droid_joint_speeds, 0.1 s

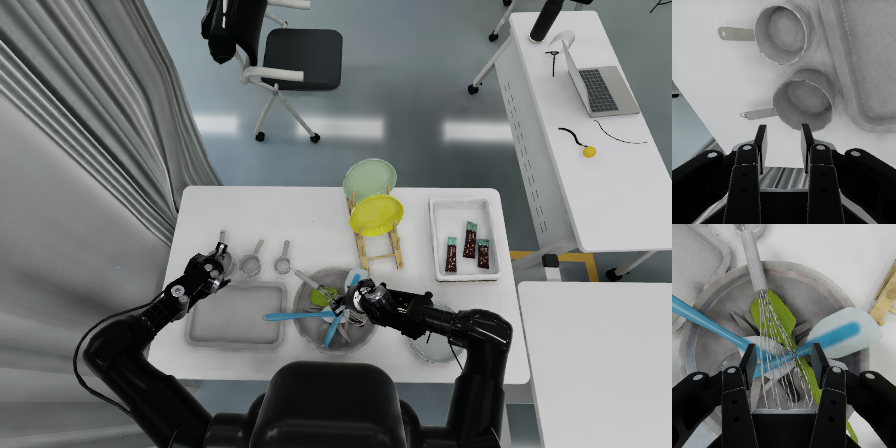R joints 62 -14 8 89 104 -39 37, 361 -12 142, 28 35 -89, 65 -75 -9, 55. L joints -62 50 -10 -85 16 20 44, 443 358 166, 45 14 -88, -85 37 -38, 30. Camera 75 -9 1268, 41 2 -91, 4 -100 -1

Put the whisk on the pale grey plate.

[0.58, 0.84, -0.66, -1.01, -0.33, 0.15, -0.69, 0.37, 0.00, 0.00, 0.00, 0.00, 0.00, 0.00, 0.00, 0.66]
